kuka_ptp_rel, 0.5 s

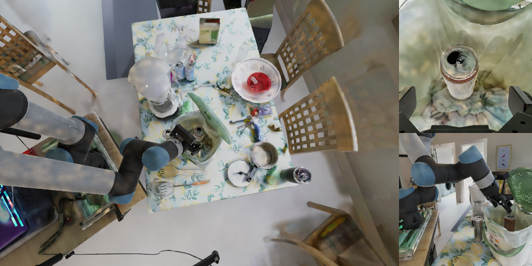R joints -231 -82 127 -153 -59 -59, 518 -220 252, 56 12 -82, 22 -97 1, 85. Camera 449 -372 1013, 14 19 -97, 81 -58 1

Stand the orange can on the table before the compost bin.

PTP_REL {A1 0.28, A2 0.67, A3 -0.02, A4 -0.77, A5 -0.08, A6 0.28}
